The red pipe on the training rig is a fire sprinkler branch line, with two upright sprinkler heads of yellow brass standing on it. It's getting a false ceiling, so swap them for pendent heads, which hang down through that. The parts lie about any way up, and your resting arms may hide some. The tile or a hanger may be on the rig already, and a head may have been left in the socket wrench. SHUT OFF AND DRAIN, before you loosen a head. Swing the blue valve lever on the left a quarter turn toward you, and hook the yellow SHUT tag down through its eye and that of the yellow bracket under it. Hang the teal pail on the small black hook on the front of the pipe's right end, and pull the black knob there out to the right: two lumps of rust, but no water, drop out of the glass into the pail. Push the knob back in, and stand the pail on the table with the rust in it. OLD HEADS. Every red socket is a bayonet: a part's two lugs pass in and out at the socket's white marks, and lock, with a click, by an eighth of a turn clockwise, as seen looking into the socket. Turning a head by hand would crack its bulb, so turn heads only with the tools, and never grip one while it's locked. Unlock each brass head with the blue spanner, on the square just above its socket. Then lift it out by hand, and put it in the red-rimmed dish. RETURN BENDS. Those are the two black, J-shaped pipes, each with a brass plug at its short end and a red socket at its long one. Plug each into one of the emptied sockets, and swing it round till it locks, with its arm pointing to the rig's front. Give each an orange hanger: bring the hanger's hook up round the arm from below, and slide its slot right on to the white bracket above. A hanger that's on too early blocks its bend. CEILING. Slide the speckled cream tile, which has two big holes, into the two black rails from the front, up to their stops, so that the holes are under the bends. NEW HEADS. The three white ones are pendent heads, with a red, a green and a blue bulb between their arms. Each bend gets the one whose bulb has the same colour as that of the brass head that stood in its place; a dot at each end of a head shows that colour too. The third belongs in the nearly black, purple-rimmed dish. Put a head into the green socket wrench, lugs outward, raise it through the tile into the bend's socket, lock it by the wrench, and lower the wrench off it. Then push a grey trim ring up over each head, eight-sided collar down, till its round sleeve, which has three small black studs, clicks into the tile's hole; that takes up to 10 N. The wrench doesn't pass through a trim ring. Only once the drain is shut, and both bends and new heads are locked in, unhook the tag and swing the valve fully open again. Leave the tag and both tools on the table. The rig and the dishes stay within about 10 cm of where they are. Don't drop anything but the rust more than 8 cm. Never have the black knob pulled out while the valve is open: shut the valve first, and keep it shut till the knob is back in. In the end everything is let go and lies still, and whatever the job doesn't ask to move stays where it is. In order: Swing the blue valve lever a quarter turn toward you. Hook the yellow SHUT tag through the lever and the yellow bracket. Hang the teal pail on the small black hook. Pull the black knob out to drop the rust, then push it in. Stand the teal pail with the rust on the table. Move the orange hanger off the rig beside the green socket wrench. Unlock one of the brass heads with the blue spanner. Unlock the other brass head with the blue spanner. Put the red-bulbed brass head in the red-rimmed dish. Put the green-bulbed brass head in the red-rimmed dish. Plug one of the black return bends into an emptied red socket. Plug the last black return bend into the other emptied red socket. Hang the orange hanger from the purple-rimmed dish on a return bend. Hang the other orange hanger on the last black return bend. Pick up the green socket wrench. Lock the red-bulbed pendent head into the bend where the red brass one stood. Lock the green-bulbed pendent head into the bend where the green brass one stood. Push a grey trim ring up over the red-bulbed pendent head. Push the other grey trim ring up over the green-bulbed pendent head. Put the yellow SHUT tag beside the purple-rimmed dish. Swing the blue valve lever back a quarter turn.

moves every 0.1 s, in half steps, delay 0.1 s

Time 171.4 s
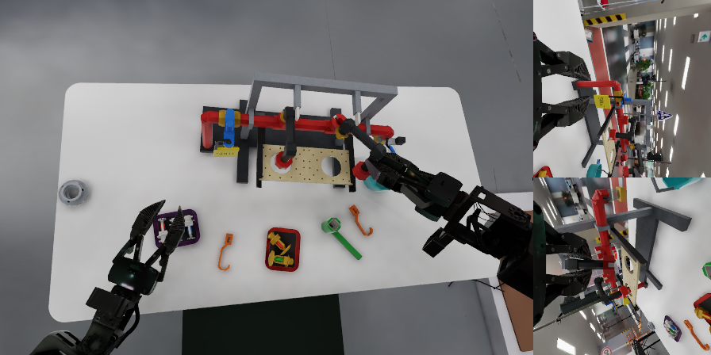C573 R580651302431536563428471438018e677611196 L481667279537511592593501462030e426608164

R513510529539496479490
R506512530527496487490
R503516529518498491490
R497508526509500496490
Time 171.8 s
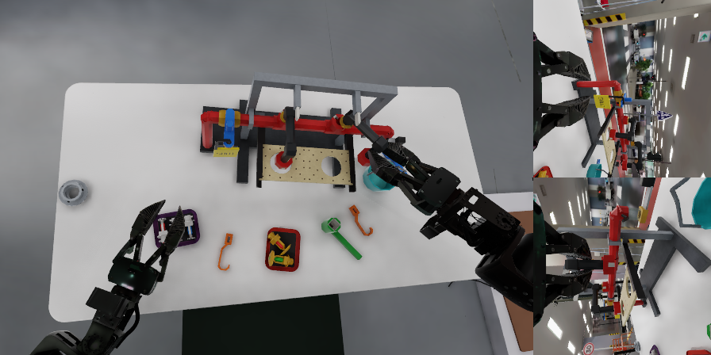C573 R582653308434529569427498431018e676614196 L481667279537511592593501462030e426608164

R494504519
R496498509
hold
hold
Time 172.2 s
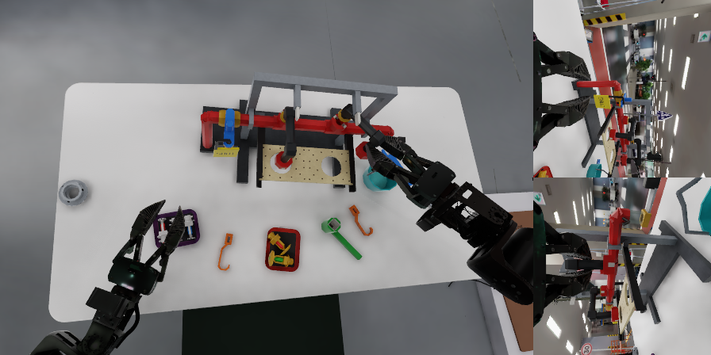C573 R582653311434528570427500432018e674618197 L481667279537511592593501462030e426608164

hold
R496504497504498503490
R495508493505498505490
R496514491
R497516493
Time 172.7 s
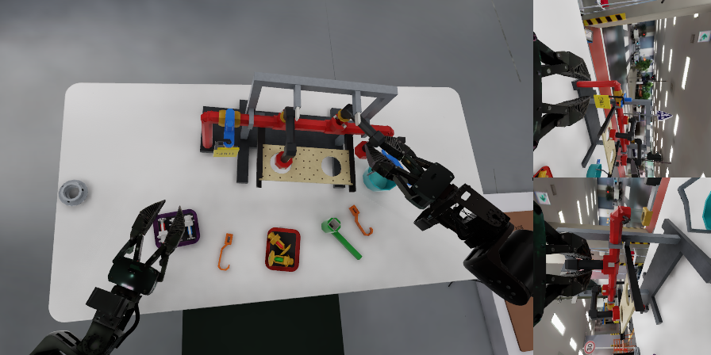C573 R581654311433525570428500431018e674619196 L481667279537511592593501462030e426608164

R500512498
R500514498
R500512500
R500516500
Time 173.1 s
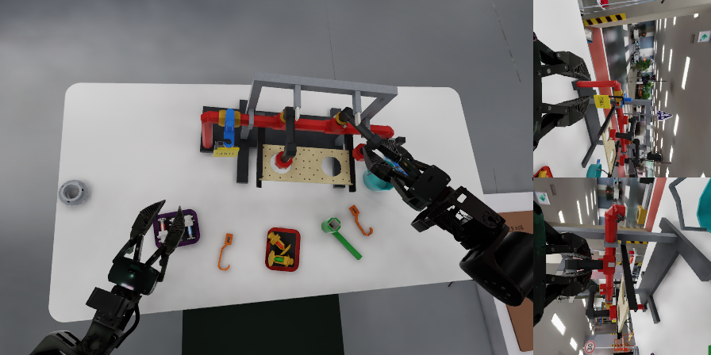C573 R581656311433525570428500431018e673620196 L481667279537511592593501462030e426608164

R500518500
R500500500
R500500500
hold
